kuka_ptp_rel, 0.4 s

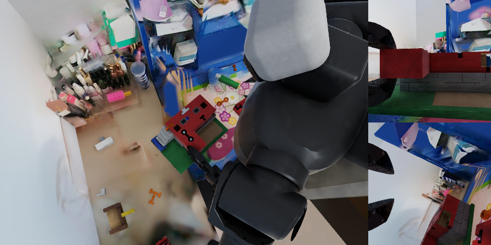R joints 24 -75 73 -117 -152 22 78, 123 -179 212, 88 48 0, -42 78 -46, 45. L joints 11 39 -82 -100 -41 56 64, 207 103 74, 96 -28 -1, -1 0 -100, 44. Camera 111 304 1000, 17 -30 -94, -86 -51 0

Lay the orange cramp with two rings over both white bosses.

R: PTP_REL {A1 -4.86, A2 -5.28, A3 -3.08, A4 2.12, A5 11.15, A6 -5.99, A7 -10.27}
R: GRIP(19.2)
L: GRIP(0.0)
